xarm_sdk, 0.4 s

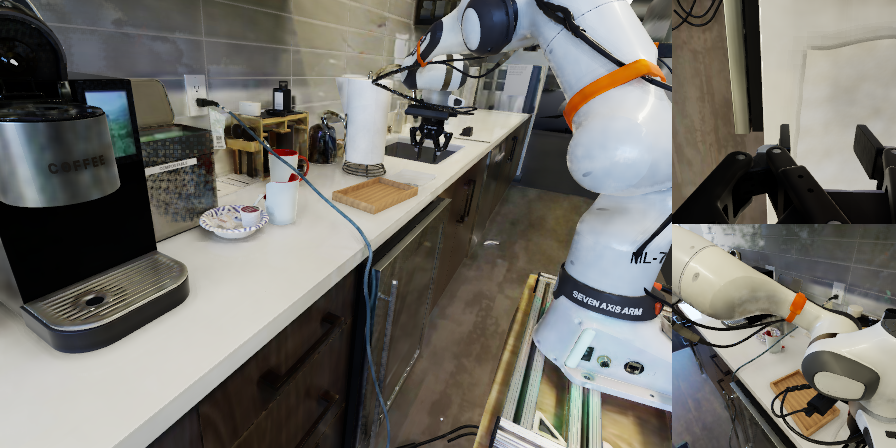R 489 -549 93, 1 -2 -100, 100 1 1, 52. Camera 86 638 375, 48 -77 -41, -83 -55 6
arm.set_servo_cartesian([488.9, -549.3, 93.3, 179.7, 0.9, 90.6])
arm.set_gripper_position(500)

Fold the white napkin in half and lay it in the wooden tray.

arm.set_servo_cartesian([494.0, -560.1, 92.0, 179.9, 0.2, 88.5])
arm.set_gripper_position(499)
